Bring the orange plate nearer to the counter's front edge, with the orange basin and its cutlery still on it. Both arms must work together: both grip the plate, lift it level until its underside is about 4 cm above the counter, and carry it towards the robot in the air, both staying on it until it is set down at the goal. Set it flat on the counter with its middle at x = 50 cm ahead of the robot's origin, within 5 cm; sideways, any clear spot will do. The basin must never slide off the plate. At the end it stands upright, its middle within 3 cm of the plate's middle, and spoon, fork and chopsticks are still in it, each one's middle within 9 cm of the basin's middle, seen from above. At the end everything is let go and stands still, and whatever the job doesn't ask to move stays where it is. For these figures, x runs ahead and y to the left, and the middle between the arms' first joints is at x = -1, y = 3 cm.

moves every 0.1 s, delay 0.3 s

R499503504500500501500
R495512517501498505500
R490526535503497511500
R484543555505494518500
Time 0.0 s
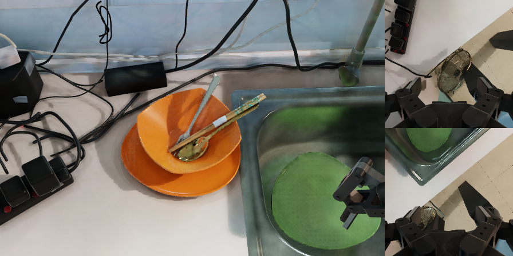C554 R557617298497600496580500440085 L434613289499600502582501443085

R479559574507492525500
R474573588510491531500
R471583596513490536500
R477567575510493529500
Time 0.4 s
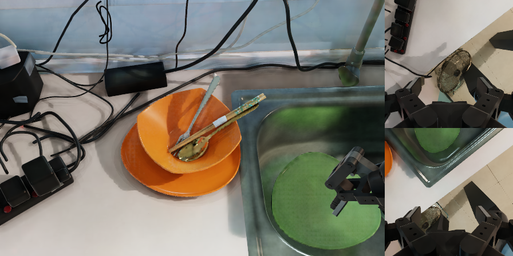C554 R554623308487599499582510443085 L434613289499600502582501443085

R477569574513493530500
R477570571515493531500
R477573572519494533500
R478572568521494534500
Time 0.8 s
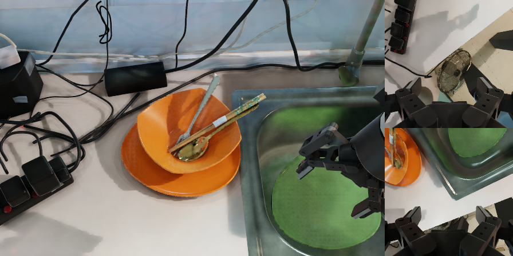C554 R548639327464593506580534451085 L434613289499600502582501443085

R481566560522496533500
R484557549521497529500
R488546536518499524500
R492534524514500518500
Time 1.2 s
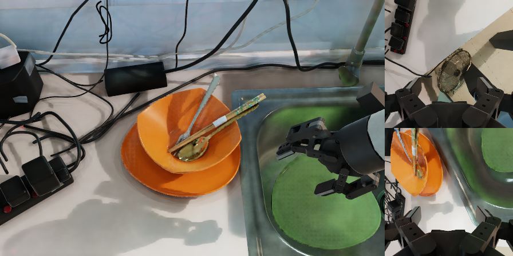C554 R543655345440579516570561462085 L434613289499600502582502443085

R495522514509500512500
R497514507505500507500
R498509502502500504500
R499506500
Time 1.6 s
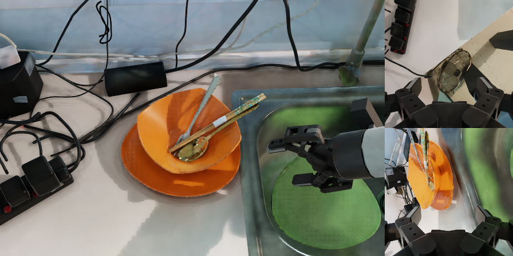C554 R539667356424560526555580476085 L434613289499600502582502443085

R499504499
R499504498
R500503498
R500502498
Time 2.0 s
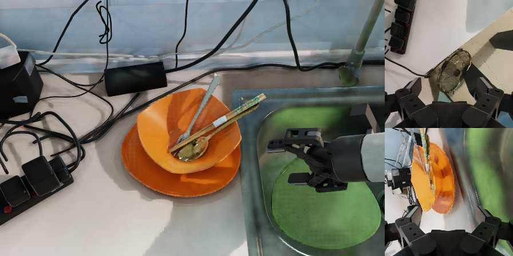C554 R539668357423557528552582478085 L434613289499600502582502443085

hold
hold
hold
hold
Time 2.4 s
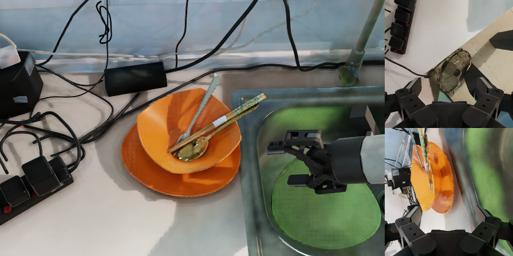C554 R539669357422557528552582477085 L434613289499600502582502443085

hold
L501501502
L504504508501497499500
L509508518502493497500
L514514530503489495500
L520521542504484493500
L525528553505480490500
L529534562506476488500
L531540569507473486500
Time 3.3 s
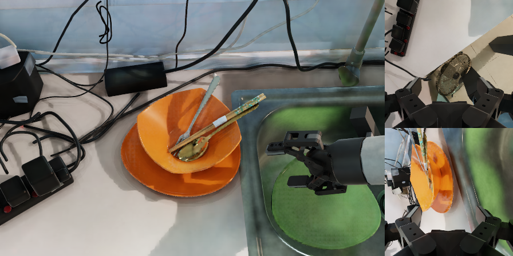C554 R539669356422557527552582477085 L436614292501600503585501447085

L533545574507470484500
L533549577507468482500
L533553578506467480500
L531555576506466479500
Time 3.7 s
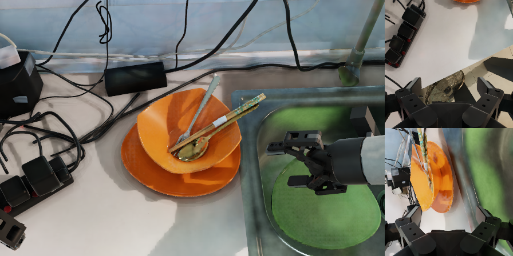C554 R539669356422557527552582477085 L442621307509599510593495463085

L529557573505466477500
L526557568504466476500
L523557562503467476500
L520555555502469476500
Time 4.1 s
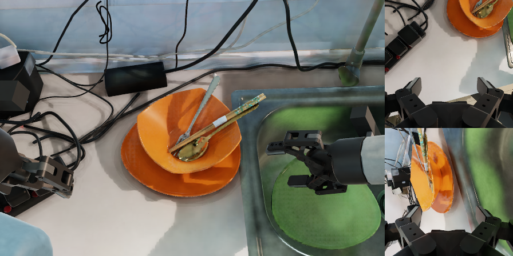C554 R539669356422557527552582477085 L450633326521596520598481489085

L517553548501471476500
L515550540501473476500
L512546533500476477500
L509542526500478479500
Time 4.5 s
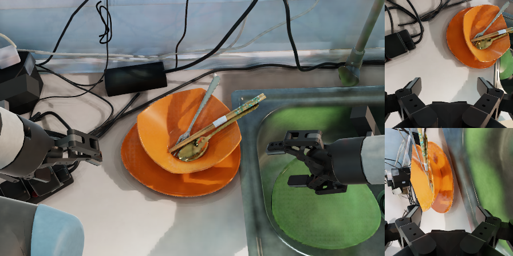C554 R539669356422557527552582477085 L456646342532589531591462514085

L507537520499482481500
L505531514499485484500
L504525510499488487500
L502519506499491490500
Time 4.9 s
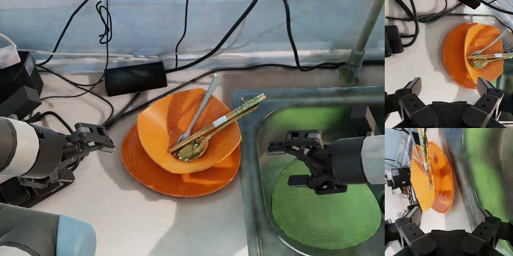C554 R539669356422557528552582477085 L459657351541582540578445532085

L501513503499494494500
L500509501499497496500
L500506500
L500504499
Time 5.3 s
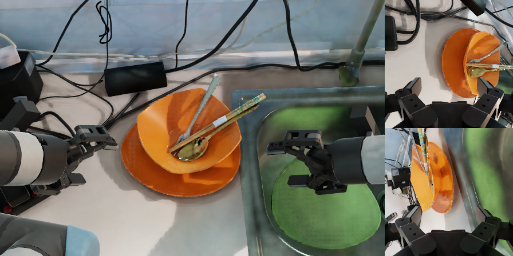C554 R539669356422557528552582477085 L461662354546577544567437540085

L500504499
L500503499
L500502499
hold
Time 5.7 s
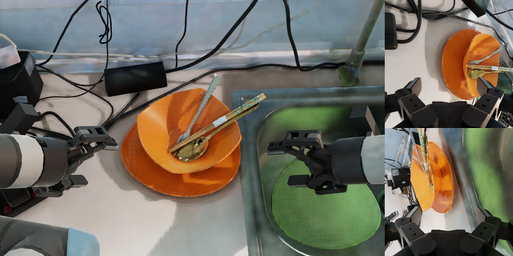C554 R539669356422557528552582477085 L461664354547576545565436541085

hold
hold
hold
R496505502500500500460 L501505502500500501460
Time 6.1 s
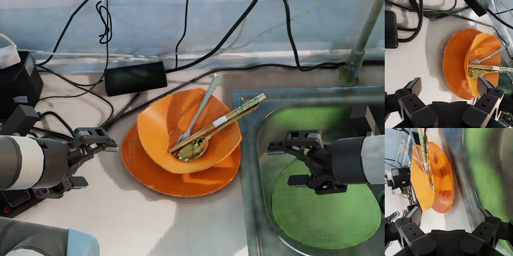C554 R539669356422557528552582477085 L461664354547576544564436542085

R493509503500500500460 L503510504500500501460
R489513505500500500460 L504516506500500501460
R487517505 L506519507
R485519505499499500460 L506521508500500500460
R487516504499499500460 L506518507500500500460
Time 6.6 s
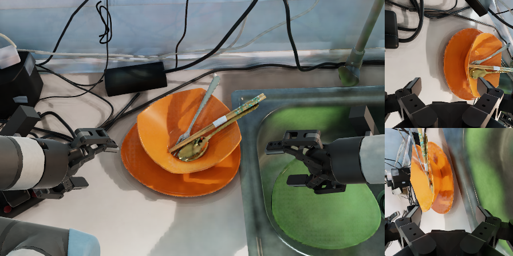C554 R538669357422557528552582477082 L461665354547576544564436542081

R487517504499499500466 L506518507500500500471
R487517504499500500472 L506519507500500500475
R486518504499500500475 L506519507501500500479
R486518504499500500484 L506520507501500500489
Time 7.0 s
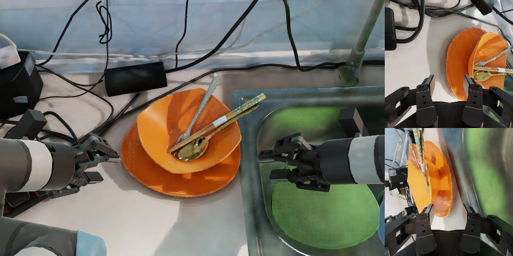C554 R535673358422557527552582478044 L462670356547576544565436542043

R486518504 L506519507
R487517503 L506518507
R490514502 L505513505
R491512502 L505512505
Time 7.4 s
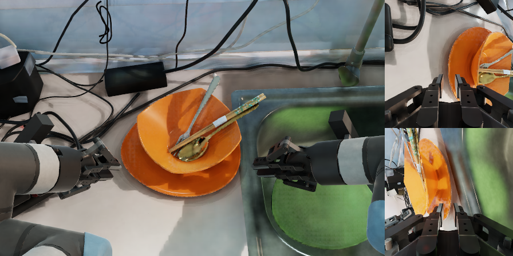C554 R532676360422557527553582477017 L463675358547576544565436542020

R491511501 L506510506
R490510501 L506509506
R490510501 L507508507
R490509501 L507507507
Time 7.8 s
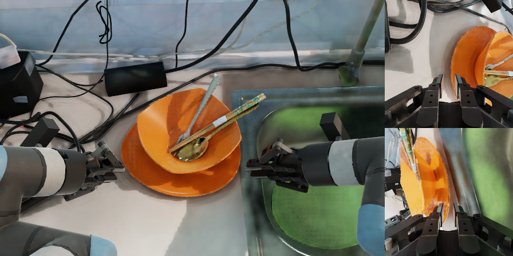C554 R530679361423557527553582477017 L464679359547576544564436542020

R491509501 L506506507
R493507501 L505504506
R494506500 L505503506
R494505500 L505502506
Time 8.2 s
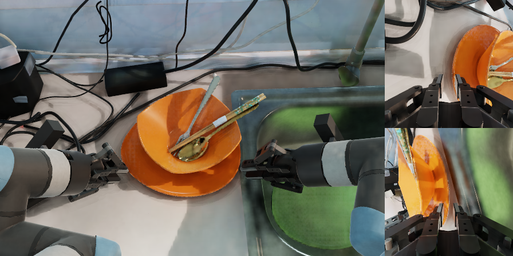C554 R527681361423557527553582477017 L465681360547576544565436542020

R494505500 L505502506
R494505501 L505501506
R494504501 L505501506
R495504500 L504500506
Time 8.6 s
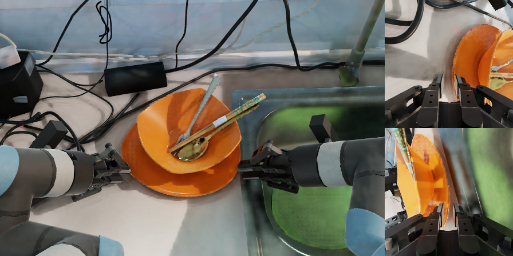C554 R526682362423557527553582477017 L466683361547576544565436542020

R496503500 L504500505
R496503501 L504499505
R496502501 L504499505
R496502501 L505499505
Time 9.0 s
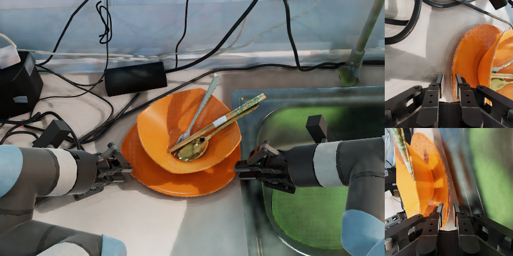C554 R525683362422557527553582477017 L467683361547576544565436542020

R496502501 L505499505
R496502501 L505500505
R496502501 L504500505
R496502502 L504500506
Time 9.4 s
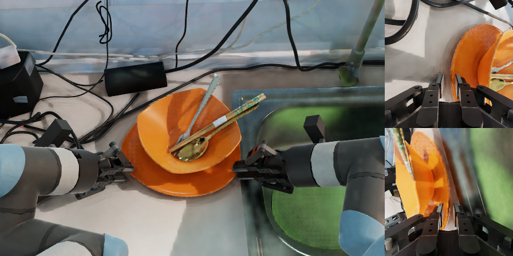C554 R524683362422557527553582477017 L468683362547576544565436542020

R496502502 L504499506
R496502502 L504499506
R496502502 L504499505
R497501501 L504499504
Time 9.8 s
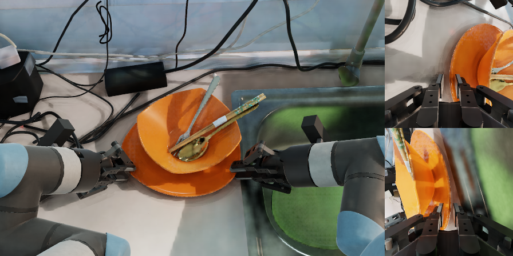C554 R523683362422557527553582477017 L468684362547576544565436542020

R498501501 L503499504
R499501501500500500491 L503498503500500500492
R500501501500500500491 L502498503500500500492
R500501500500500500491 L502498503500500500492
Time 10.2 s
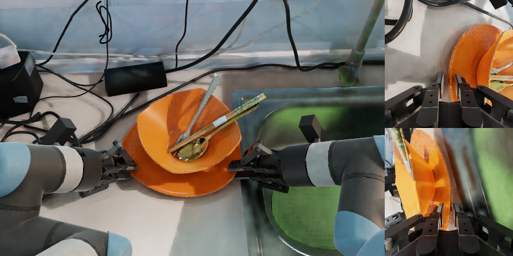C554 R522684363422557527553582477017 L469684363547576544565436542020

L501498502
R500501500500500501495 L501499502
hold
hold
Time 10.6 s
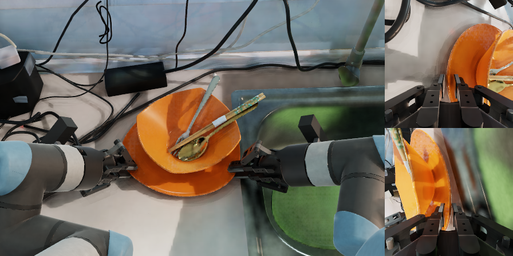C554 R522684363422557527553582477011 L469684364547576544565436542014

hold
hold
hold
hold
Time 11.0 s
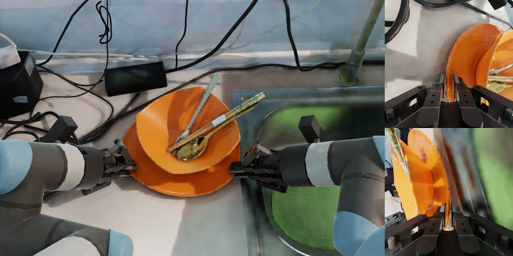C554 R522684363422557527552582477008 L469684364547576544565436542012

hold
R500499500500500500492 L501499500501500500488
R500499500500500500492 L501499500501500500488
R500499500500500500492 L501499500501500500488
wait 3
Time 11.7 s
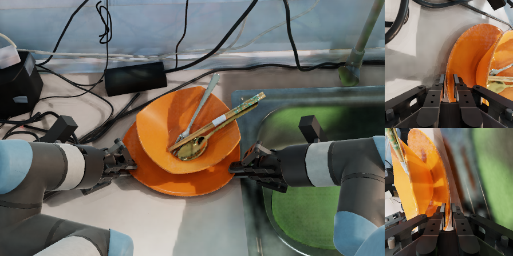C554 R522684363422557527552582477008 L469684364547576545565436542012

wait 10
L501501498
R500496499 L501498498
R500493499 L501494498
R500485499 L501486498
R500476500 L501478498
R500470500 L501471499
R500467500 L501467499
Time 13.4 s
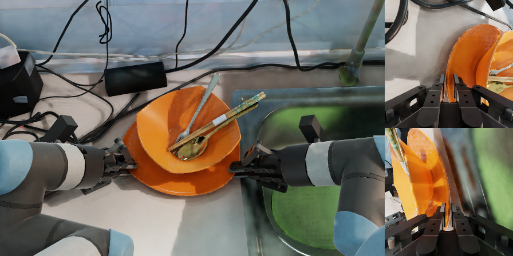C554 R522684363422557527552582476008 L469683364547576545565436542012

R500470500 L501470499
R500474500 L501474499
R500482500 L501481499
R500488500 L501487500
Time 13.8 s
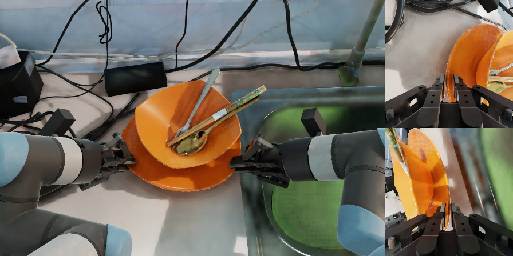C554 R522677363422557526552582476008 L469677364547576545565436542012

R500492500 L501492500
R500494500 L501494500
R500496500 L501495500
R500496500 L501496500
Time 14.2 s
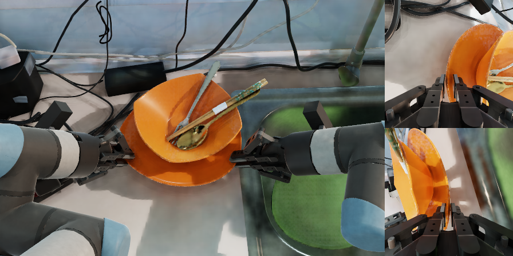C554 R522674363422557526552582476008 L469674364547576545565436542012

R500497500 L501496500
R500498500 L501496500
L501496499
L501497499
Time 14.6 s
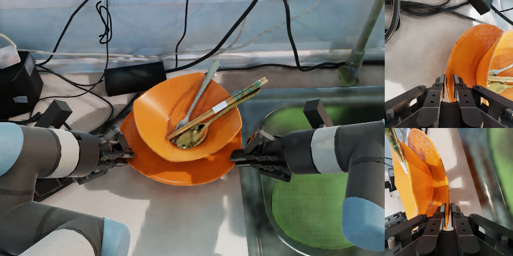C554 R522673363422557526552582476008 L469673364547576545565436542012

R500499494 L501497493
R500499488 L501497487
R500499482 L501497482
R500499478 L501497477
R500499475 L501498475
R500500474 L501498474
R500500479 L501498479
R500500479 L501498479
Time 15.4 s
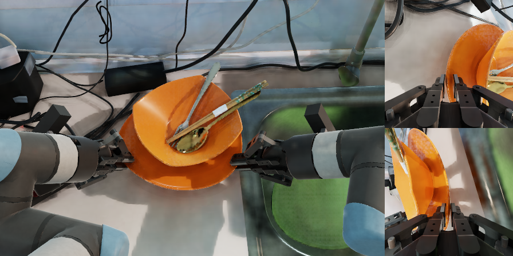C554 R522673360422557527552582477008 L469673361547576545564436542012

R500500479 L501498479
R500500477 L501498477
R500501475 L501498475
R500501474 L501499474
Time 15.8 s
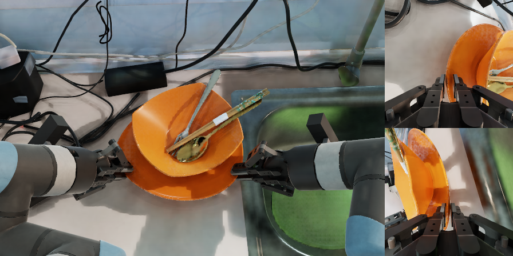C554 R522672355422557527552582477008 L469673356547576545564436542012

R500501474 L501499473
R500501479 L501499479
R500501479 L501498479
R500501479 L501498478
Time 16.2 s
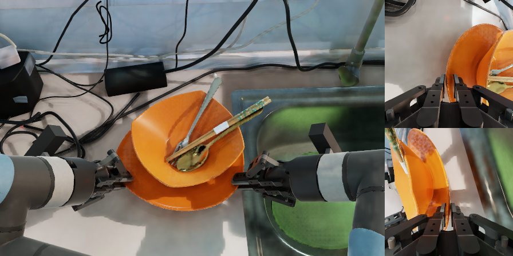C554 R522672349422557527552582477008 L470673350547576545565436542012

R500501477 L501498477
R500501475 L501499475
R500501474 L501499474
R500501473 L501499473
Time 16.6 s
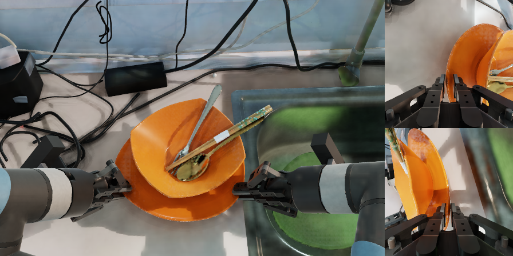C554 R522672344422557527552582477008 L470673345547576545565436542012

R500501479 L501499479
R500501479 L501499479
R500501479 L501499478
R500501477 L501499477
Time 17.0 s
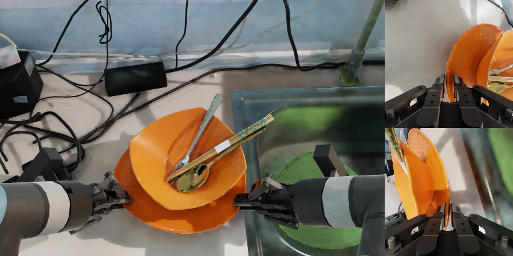C554 R522672339422557527552582477008 L470673340547576545565436542012

R500501475 L501499475
R500501474 L501499474
R500501473 L501499473
R499501479 L500499479
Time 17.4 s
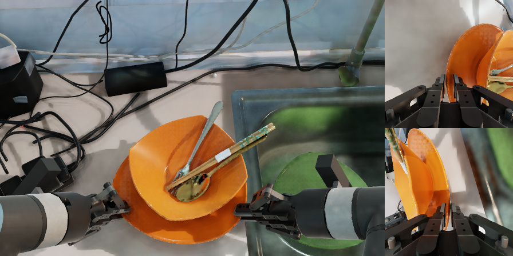C554 R523672334422557527552582477008 L470673335547576545564436542012

R499502480 L500500480
R499503481 L500501480
R499507482 L500504481
R500509482 L501507482
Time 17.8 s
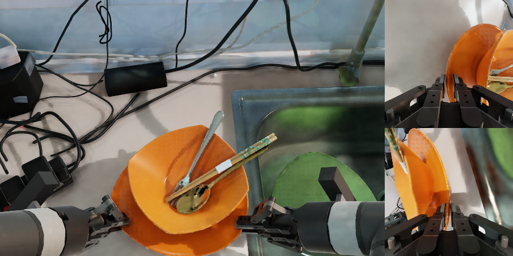C554 R523672329422557527552582477008 L470673330547576545564436542012

R500512486 L501510486
R500514489 L501512489
R500514492 L501512492
R499514494 L500512494
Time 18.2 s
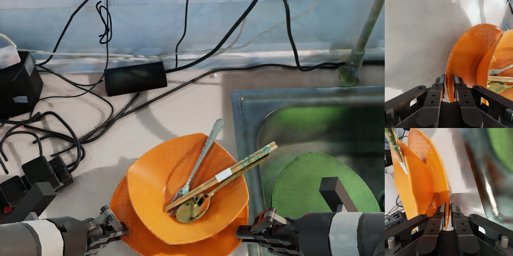C554 R523673324422557527552582477008 L470674325547576545565436542012

R499514496 L500512496
R499513497 L500512497
R499513498 L500511497
R500512498 L501510498
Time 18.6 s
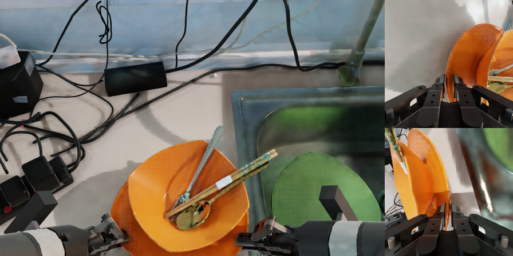C554 R523676323422557527552582477008 L470676324547576545564436542012

R500511498 L501509498
R500510498 L500508498
R499509498 L500508498
R499509498 L500507497
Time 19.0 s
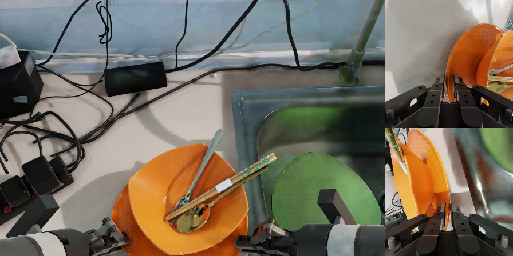C554 R523678323422557527552582477008 L470679324547576545564436541012

R499508498 L500506497
R499507498 L500506497
R499507498 L500505498
R499507498 L500505498
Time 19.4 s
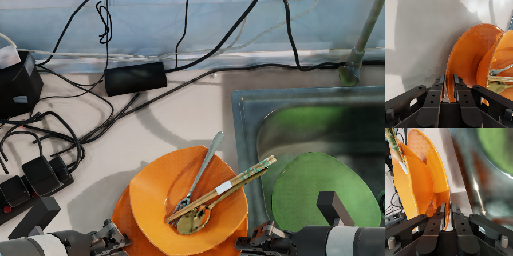C554 R523680323422557527552582477008 L470680324547576545564436541012

R499506498 L500505498
R499506497 L500505498
R499506497 L500505498
R499506497 L500505497
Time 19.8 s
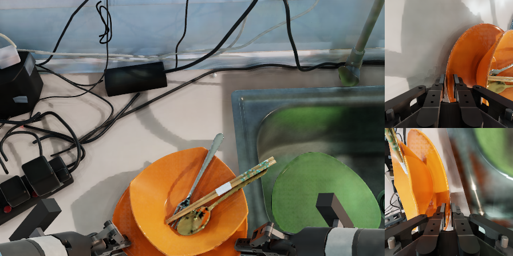C554 R523681323422557527552582477008 L470682324547576545564436541012

R499507497 L500505498
R499507498 L500505498
R499507498 L500505498
R499505498 L500504498
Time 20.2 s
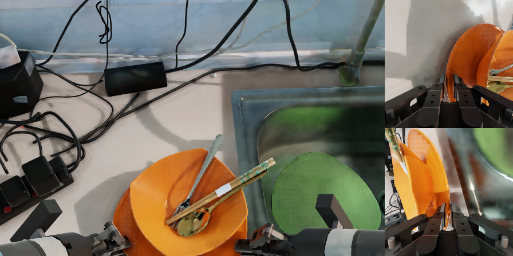C554 R523682323422557527552582477008 L470683324547576545564436542012

R499504498 L500503498
R499503498 L500502497
R499503497 L500501497
R499502498 L500501498
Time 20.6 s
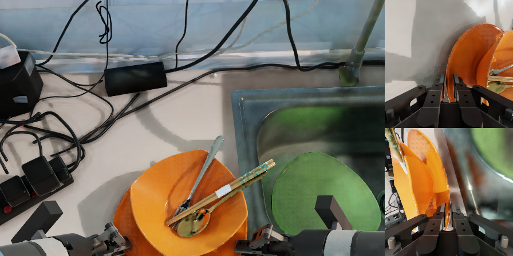C554 R523683323422557527552582477008 L470684324547576545564436541012

R499502498
hold
R500500499500500500514 L501499499500500500514
R500499499500500500505 L501499499500500500505
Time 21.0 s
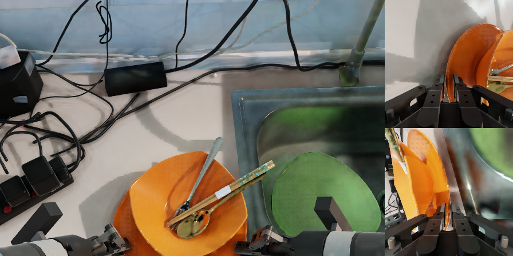C554 R523684323422557527552582477008 L470684324547576545565436542012

R503496498500500500505 L499495497499500500505
R507494497500500500505 L497492495499500500505
R516485494 L491481491
R524477492500500500495 L486471486500500500495
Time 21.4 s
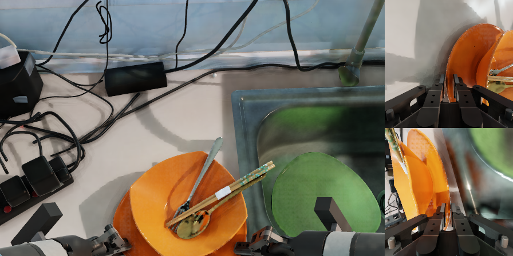C554 R523684323422557527552582477010 L470684323547576545565436542013

R530464491500500500521 L482458484500500500517
R532454490500500500521 L480447482500500500518
R528455492500500500521 L483450484500500500518
R523458493500500499521 L486454487500500500518
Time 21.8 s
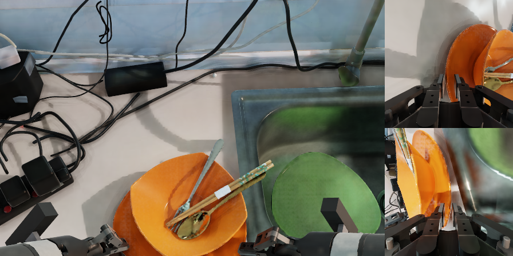C554 R525681321422557526552582477013 L469680322547576545565436542017

R515470496501500499514 L490467492501500500510
R510480498 L494478496
R506488499 L496486499
R504493500 L498492500
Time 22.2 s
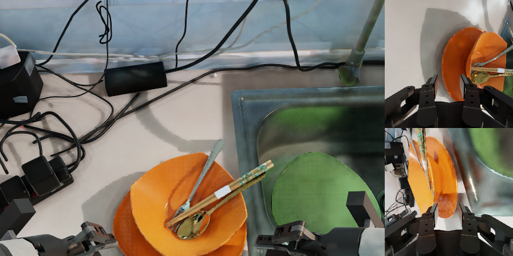C554 R532671319422557526552582477034 L465668317547577544565436542034

R503496501 L498494501
R503497501 L499496501
R502497501 L499496501
R502498501 L499498501
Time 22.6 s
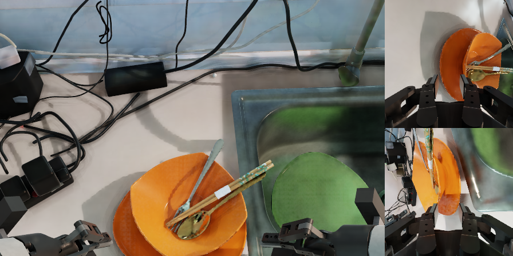C554 R533668318422557526552582477034 L464666316547576544565436542034

hold
hold
hold
hold
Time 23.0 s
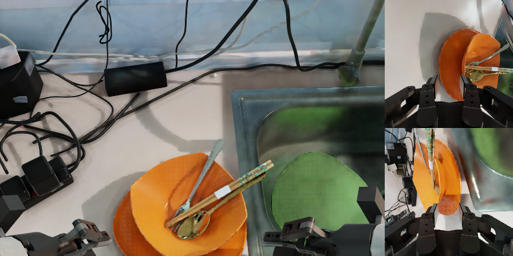C554 R534668318422557527552582477034 L464665317547576545565436541034

hold
hold
hold
hold
